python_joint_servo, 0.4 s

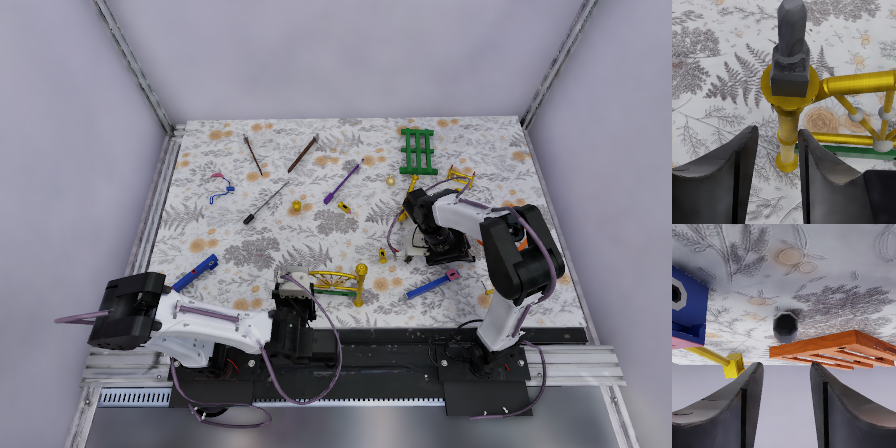R joints 22 103 59 -57 25 -66, 265 -303 43, 2 -45 -89, 100 2 1, 31. L joints -92 77 40 -51 -74 -88, 150 106 119, 96 -4 -27, -4 -100 -1, 26. Camera -180 10 949, 51 2 -86, 0 -100 -2
right.servo_j([0.392, 1.794, 1.034, -0.992, 0.434, -1.152])
right.gripper.move(0.031)
left.servo_j([-1.609, 1.346, 0.691, -0.893, -1.290, -1.535])
left.gripper.move(0.026)

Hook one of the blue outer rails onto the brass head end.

left.servo_j([-1.685, 1.411, 0.778, -1.151, -1.295, -1.802])
left.gripper.move(0.027)
